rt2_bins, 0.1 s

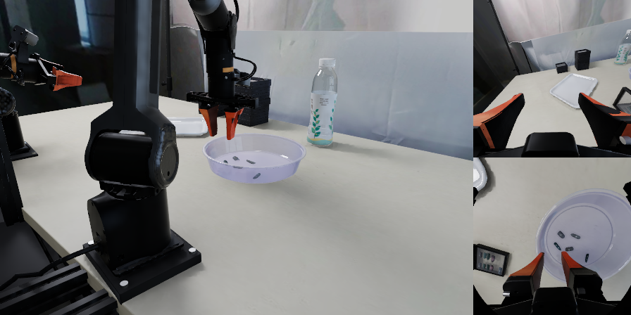R 319 -128 76, 1 1 -100, 32 -95 -1, 36. L 170 294 177, 98 3 -21, -1 -98 -17, 100. Camera -194 -637 289, 69 63 -36, 67 -74 0

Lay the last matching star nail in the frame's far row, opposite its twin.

0 135 119 123 128 128 108 161 128 128 128 128 128 128 0
